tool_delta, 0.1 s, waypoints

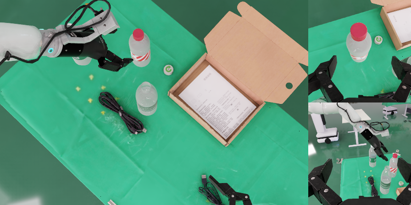R 50 686 7, -65 17 74, 76 5 65, 107. L -83 988 411, 58 76 30, 46 0 -89, 95. Camera 1181, 0 97 24, 100 0 0

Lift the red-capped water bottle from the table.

L498499510499499501499
